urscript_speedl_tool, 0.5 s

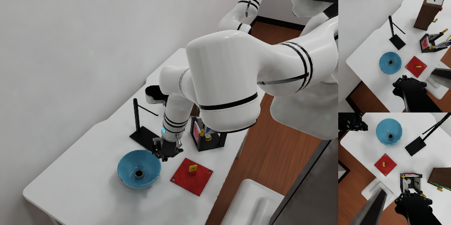R 181 631 652, -1 100 0, -26 0 97, 5. L -5 613 460, -13 98 16, 97 10 20, 3. Camera 799, 1 68 73, 100 -1 0

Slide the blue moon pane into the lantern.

speedl(in_tool([-0.002, -0.001, 0.014, 0.00, 0.00, 0.00]), a=5) # right
rq_move(255) # right
speedl(in_tool([0.000, 0.000, 0.000, 0.00, 0.00, 0.00]), a=5) # left
rq_move(241) # left
